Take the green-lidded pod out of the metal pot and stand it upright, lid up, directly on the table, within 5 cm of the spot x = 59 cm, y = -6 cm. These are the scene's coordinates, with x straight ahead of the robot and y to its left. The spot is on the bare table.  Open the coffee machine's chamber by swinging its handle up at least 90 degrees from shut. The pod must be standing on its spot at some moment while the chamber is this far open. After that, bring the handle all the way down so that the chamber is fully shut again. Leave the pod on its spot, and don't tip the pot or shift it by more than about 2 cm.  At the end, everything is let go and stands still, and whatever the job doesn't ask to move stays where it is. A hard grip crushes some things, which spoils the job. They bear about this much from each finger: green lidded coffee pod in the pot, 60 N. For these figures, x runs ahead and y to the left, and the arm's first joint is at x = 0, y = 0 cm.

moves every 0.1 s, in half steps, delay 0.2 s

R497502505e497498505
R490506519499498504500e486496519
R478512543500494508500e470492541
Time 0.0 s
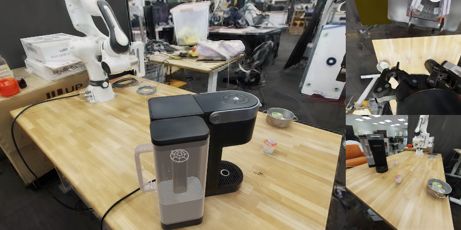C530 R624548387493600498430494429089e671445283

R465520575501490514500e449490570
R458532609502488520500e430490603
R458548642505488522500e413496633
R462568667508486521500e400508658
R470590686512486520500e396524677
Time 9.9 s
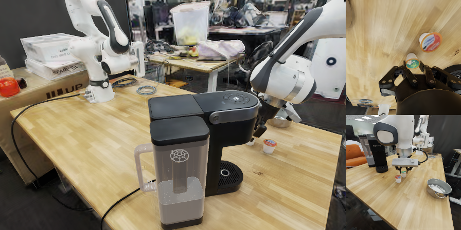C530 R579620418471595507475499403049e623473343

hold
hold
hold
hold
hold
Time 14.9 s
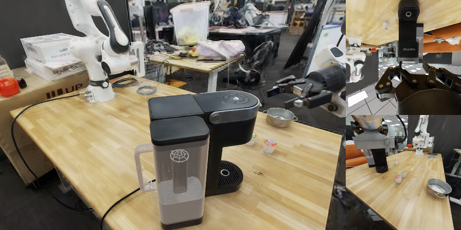C530 R569555373406529483518500402074e653446308

R472504502498500509500
R455502499497500515500
R447500501497500517500
R449500501500500518500
R454500504501500516500
R462498504503500516500
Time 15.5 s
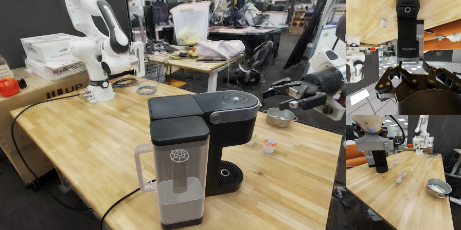C530 R565556372405525483517498402074e651446311

R466496505502500512500
R468494505504502509500
R468494503504502507500
R468494503506502507500
R474496501505500505500
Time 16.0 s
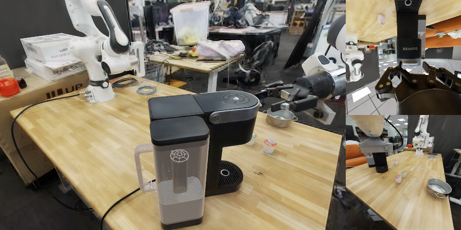C530 R559556371404520482518497402074e649448315

R480498504505500505500
R487500507505502505500
R489500508505502505500
R489500506505502503500
R489500506505502503500
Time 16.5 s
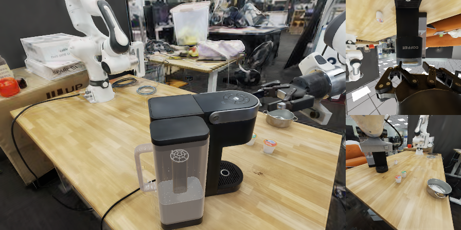C530 R557556371404519482518497402074e648448315

R491500506
R495500505
R499502504
hold
hold
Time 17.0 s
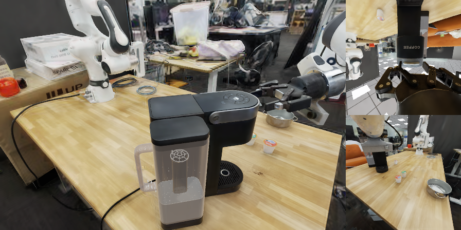C530 R555555371403518482518499402074e648448316

hold
hold
hold
hold
hold
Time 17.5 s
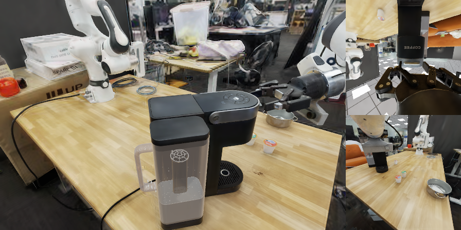C530 R556556372403518483517500402074e648448316

hold
R500498498500500500460
R498498498500500500460
R498496498500500500460
R500494498500500500460
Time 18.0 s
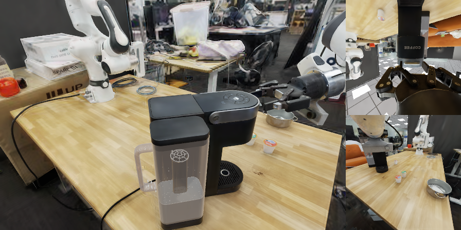C530 R556556372403518483517500402065e648448316

R500490500503500493460
R498484500503500487460
R498466500505500474460
R496450499508500461490
R491432498509502453490
